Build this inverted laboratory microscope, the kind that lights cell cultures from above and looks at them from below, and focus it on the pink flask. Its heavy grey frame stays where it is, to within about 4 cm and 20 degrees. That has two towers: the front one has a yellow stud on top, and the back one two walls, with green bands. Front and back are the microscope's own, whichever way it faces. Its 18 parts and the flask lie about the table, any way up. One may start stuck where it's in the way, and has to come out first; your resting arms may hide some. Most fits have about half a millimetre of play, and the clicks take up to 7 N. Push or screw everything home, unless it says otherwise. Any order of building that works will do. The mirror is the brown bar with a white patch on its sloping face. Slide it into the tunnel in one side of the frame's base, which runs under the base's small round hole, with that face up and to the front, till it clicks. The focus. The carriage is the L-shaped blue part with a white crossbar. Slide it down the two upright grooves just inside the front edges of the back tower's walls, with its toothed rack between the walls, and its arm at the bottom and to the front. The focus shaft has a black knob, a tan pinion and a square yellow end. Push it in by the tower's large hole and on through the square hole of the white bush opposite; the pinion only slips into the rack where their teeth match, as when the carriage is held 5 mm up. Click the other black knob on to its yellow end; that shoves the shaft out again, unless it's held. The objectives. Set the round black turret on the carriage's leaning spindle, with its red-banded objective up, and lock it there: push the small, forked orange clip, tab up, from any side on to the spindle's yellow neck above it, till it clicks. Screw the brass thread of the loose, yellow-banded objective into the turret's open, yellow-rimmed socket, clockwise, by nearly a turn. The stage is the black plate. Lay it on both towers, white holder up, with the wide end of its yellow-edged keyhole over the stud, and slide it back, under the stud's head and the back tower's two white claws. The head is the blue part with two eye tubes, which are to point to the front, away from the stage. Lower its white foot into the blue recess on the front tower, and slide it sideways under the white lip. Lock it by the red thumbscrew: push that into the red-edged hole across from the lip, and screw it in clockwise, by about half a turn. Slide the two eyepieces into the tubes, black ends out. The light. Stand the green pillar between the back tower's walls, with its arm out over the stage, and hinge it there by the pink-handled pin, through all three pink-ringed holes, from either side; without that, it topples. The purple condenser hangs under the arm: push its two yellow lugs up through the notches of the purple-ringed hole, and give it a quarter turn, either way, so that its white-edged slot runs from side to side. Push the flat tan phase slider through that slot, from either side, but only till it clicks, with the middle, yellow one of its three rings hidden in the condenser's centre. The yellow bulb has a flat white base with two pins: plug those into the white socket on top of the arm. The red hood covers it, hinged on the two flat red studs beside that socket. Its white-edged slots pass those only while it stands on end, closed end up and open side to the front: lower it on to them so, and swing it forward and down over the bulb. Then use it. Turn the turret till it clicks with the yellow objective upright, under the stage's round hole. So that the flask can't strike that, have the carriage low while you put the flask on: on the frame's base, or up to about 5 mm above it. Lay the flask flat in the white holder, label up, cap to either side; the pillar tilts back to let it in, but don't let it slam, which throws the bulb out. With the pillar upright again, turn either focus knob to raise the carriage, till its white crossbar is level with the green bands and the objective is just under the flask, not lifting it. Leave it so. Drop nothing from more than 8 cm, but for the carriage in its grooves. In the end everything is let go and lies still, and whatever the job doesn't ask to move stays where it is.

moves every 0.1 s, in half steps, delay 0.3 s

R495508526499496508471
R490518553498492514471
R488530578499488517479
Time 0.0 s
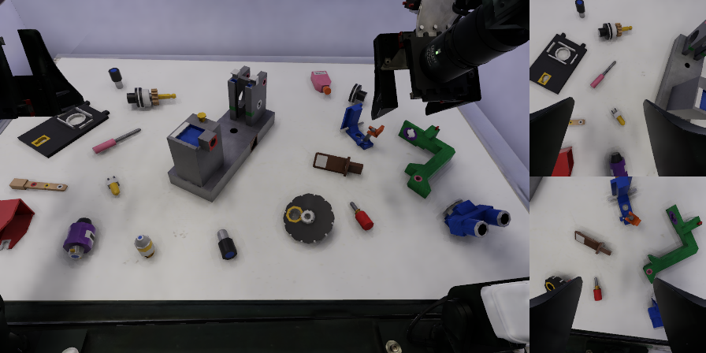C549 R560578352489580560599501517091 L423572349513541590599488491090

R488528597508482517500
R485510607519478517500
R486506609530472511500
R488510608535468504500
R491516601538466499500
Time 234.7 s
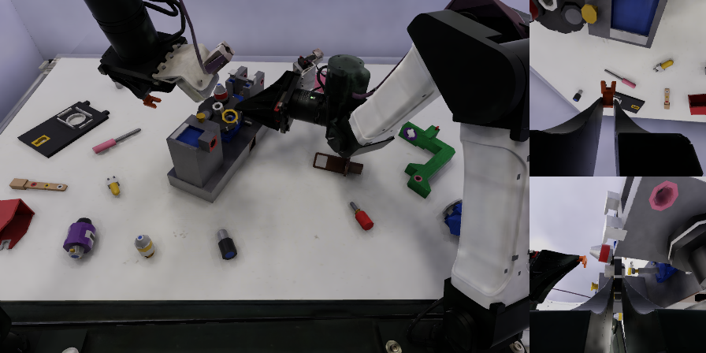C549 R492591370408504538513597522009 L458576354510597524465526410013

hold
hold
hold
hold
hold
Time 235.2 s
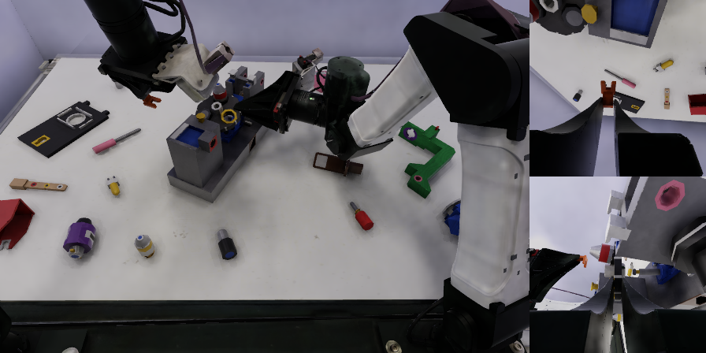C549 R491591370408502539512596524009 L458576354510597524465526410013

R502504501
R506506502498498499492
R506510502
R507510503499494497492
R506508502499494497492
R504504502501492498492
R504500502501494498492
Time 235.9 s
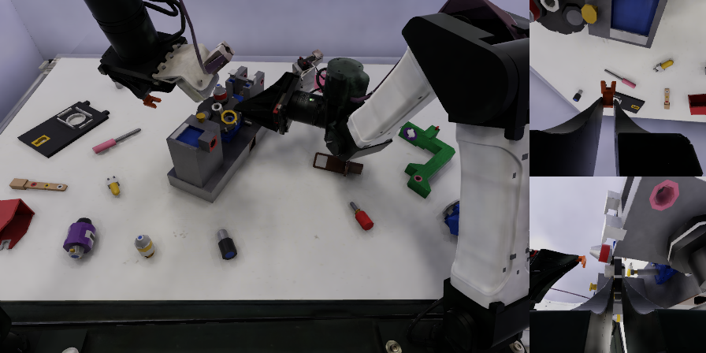C549 R491593370408503539513597523009 L458576354510597524465526410013

R505498504
R506496507
R506496507
R506496507
R505494509
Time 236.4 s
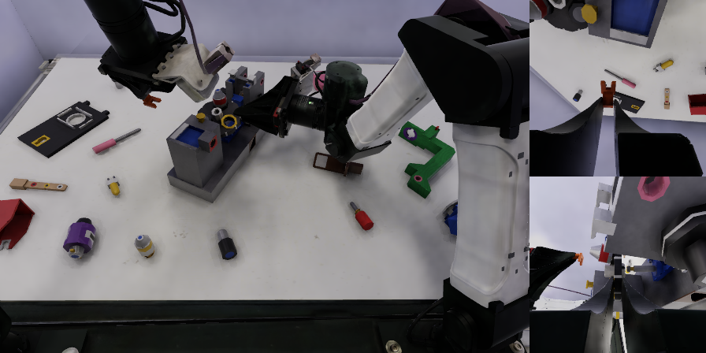C549 R491594369407503537512597522009 L458576354510597524465526410013

R501494507
R498494506
R497496503
hold
hold
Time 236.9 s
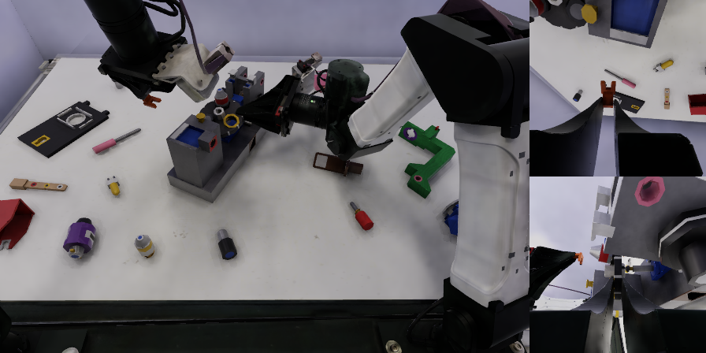C549 R492593370407504536513597523009 L458576354510597524465526410013

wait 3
R500500500502500501492
R499502502
hold
R501504503
R501504503
R501504503
R503506503
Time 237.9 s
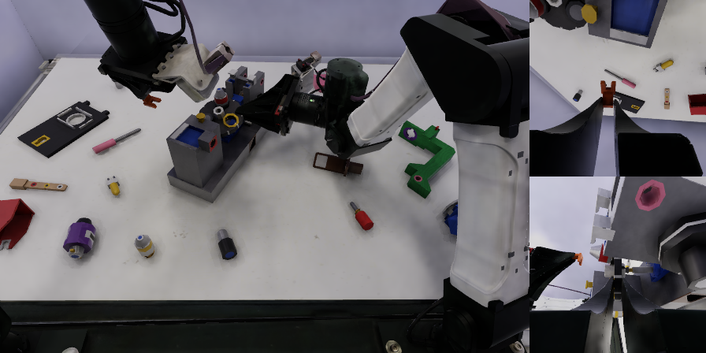C549 R492594370407504536513597523009 L458576354510597524465526410013

R503510503
R503512503
R503516503
R503514503
R503512503
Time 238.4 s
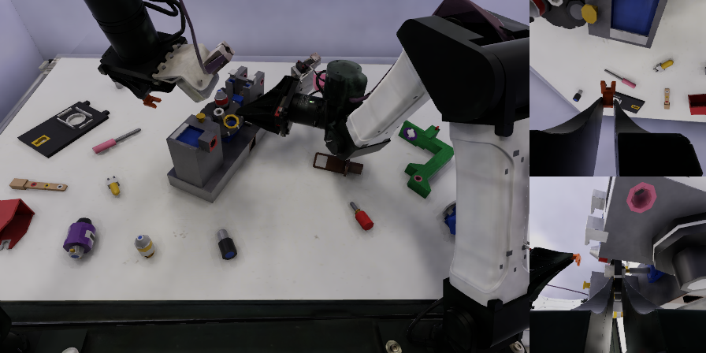C549 R492595371407504536513597523009 L458576354510597524465526410013

R503514503506500502492
R504510502506500501492
R504512502
R503512503
R503514503
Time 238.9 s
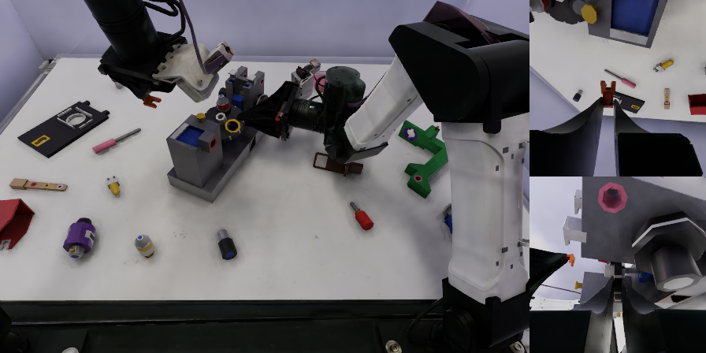C549 R492599372407504536513597522009 L458576354510597524465526410013

R503516503
R503518503
R503518503
R503522503
R505522504
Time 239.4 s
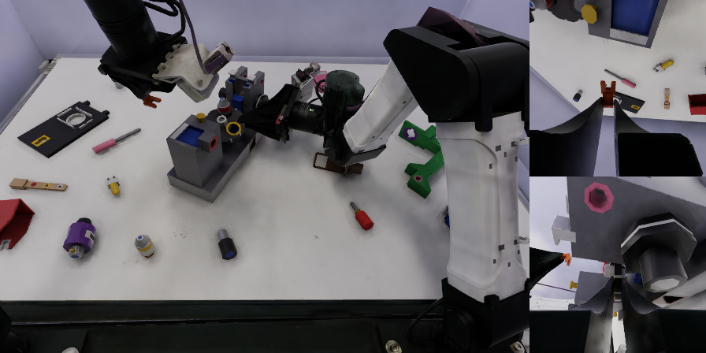C549 R493601372407504535513596524009 L458576354510597524465526410013

R503522503
R503516503
R502510501
R502508501
R502508501
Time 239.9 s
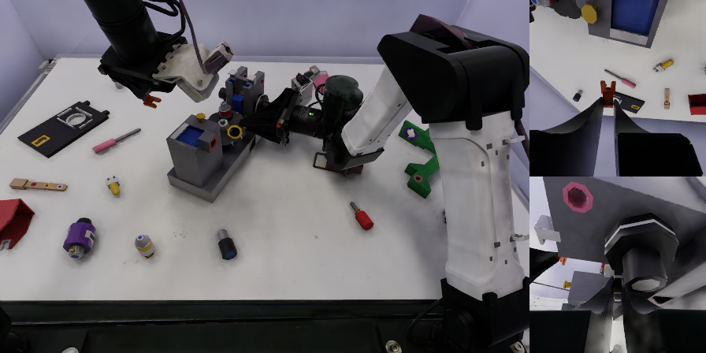C549 R493603373406503535512596524009 L458576354510597524465526410013

R502508501
R502510501
R502508501
R502508501
R500500500500500500492
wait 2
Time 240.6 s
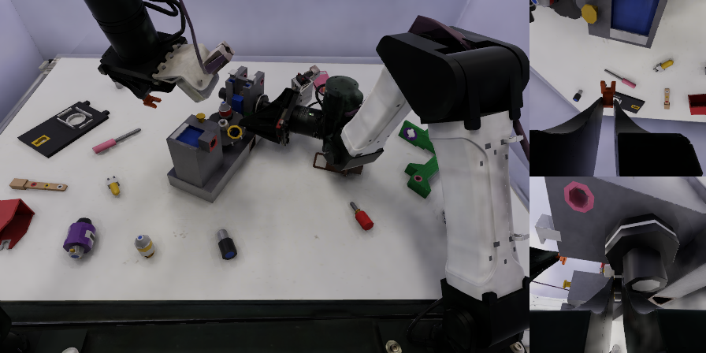C549 R493603373406503535512596525009 L458576354510597524465526410013

hold
R504506502498502499492
R507512505496502500492
R507512505
R508518506494502498492
R508522506493504497492
R508526506491504496492
R511530505489504495492
R510530507489504495492
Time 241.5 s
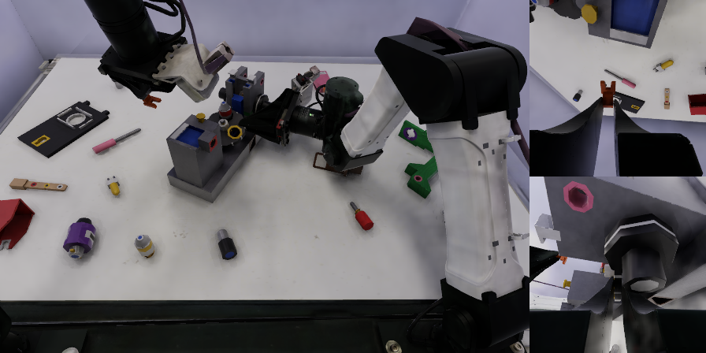C549 R493603373406502535511596526009 L458576354510597524465526410013

R510530507490506493492
R511528505490506493492
R511528505490506493492
R511530505490506493492
R511528505490506493492
R509528504490506493492
R509528504492506494492
R509526504491504496492
R509522504493504497492
R507522503493504497492
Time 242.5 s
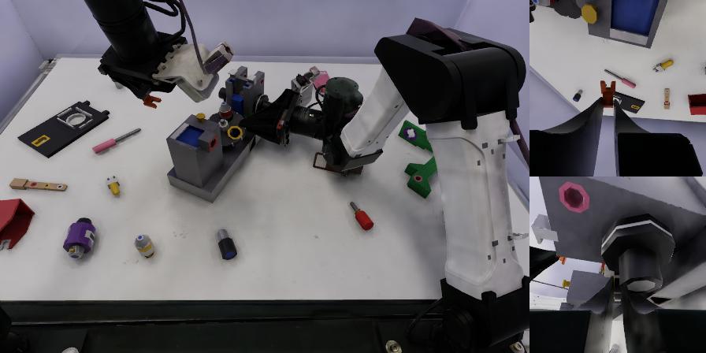C549 R493604373406502535512596525009 L458576354510597524465526410013

R502500501500500500514 L519494521498492499490
R495478496507496503513 L539490545498484499490
R495476496507496503511 L538492543498484499490
R493470495508496506500 L541508537496478500490
R492468492508494506500 L544518525492474503490
R492468492508496506500 L558516536494468499490
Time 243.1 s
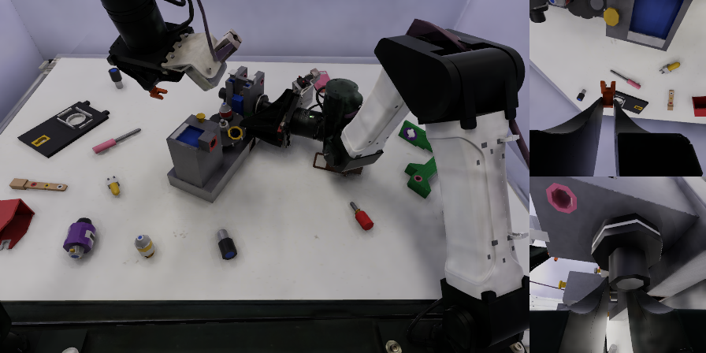C549 R494605373407504536513596524020 L461574360511596526469528409013

R492468492508494506500 L544516525496474500490
R505472489507496505500 L533540510492476503490
R520476485505498504500 L527552498494478504490
R522478485 L526540500497484503490
R532482481501498503500 L528544501499490502490
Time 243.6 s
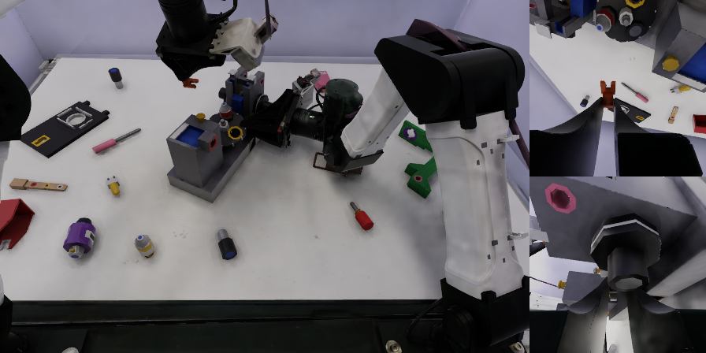C549 R494605373407504536513596524021 L471579370509597525483526405013

R537484481499500502500 L526544500503494499490
R531484483 L522538501505494498490
R523484488 L518542495
R507476490 L518528495
R497472488506494502500 L517520496505498498490
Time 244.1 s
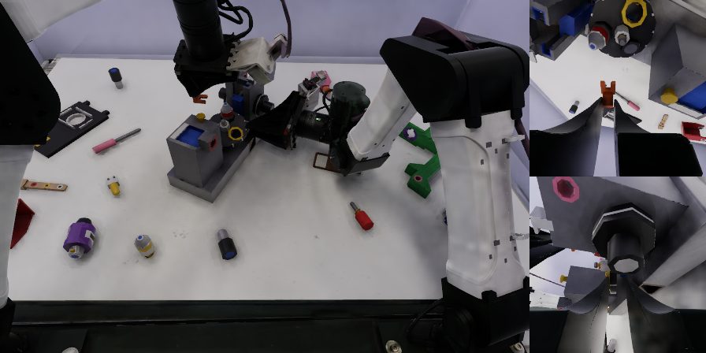C549 R499607372407504537513597522021 L475588370506597522488522403013

R496472485506494502500 L515516496505500498490
R496472485506494502500 L514516493
R495474487506494502500 L510514491
R497478492504494502500 L511510490
R498488495 L513506490
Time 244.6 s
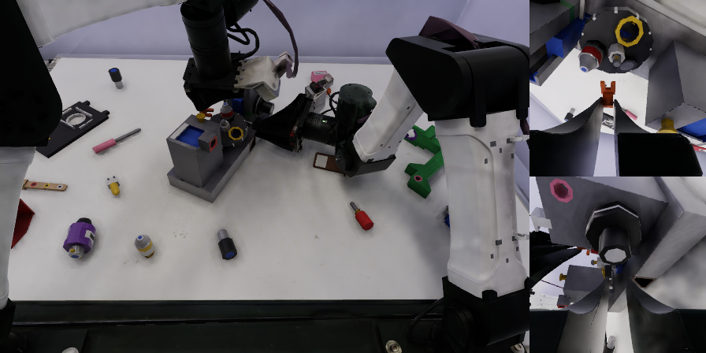C549 R500607372408504538514597522021 L477594370506597522489522403013

L511506490
L511506490
L509506489
R499504502 L508500491
L504500491
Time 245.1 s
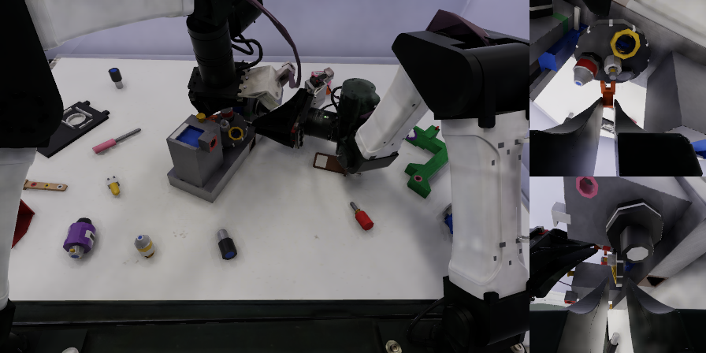C549 R500603371407503536512596525021 L478597370506597522489522403013

L504494491
R501504503 L502494490
L502494490
L502494490
L501492492
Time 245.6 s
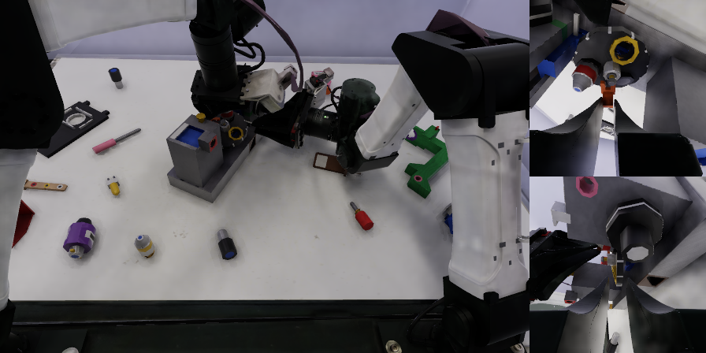C549 R500603371407503536512596525021 L479598370506597522489523403013

L500488496
L498486499
L500488500
L499492502
hold
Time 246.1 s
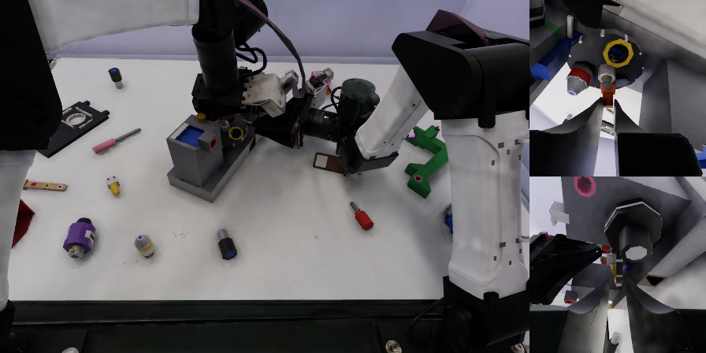C549 R500603371407503536512596524021 L480599368505597522489523403013

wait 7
L503502499
L508502497
L508502497498502499490
L511502496
L515502496
L517502496
L519502497499502497490
L519502497
L520502498
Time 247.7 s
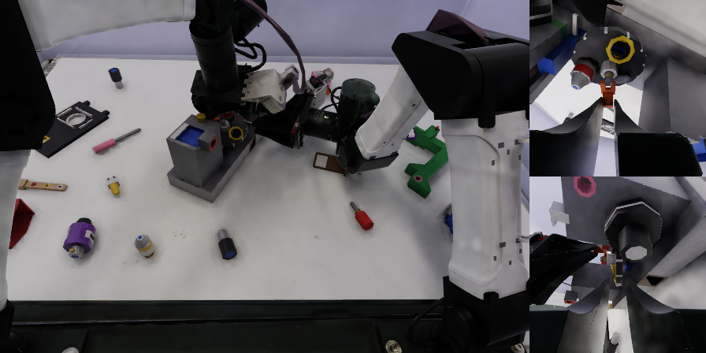C549 R500603371407503536512596524021 L480597368506597524489524404013

L524502500
L527502498
L529504499
L533508499500502496490
L538508499499504493490
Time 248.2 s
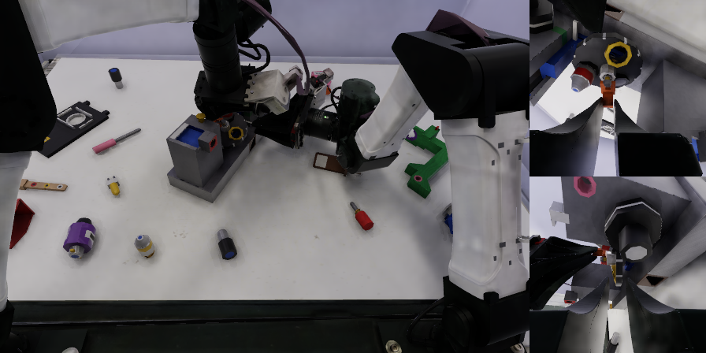C549 R500603371407503536512596524021 L481597367507597524488525404013

L539506500499506491490
L539506500499506491490
L539506500499506491490
L539508500499506491490
L539506500499506491490
L539508500499506491490
L539506500498506490490
L538506499498506488490
L537506501498506488490
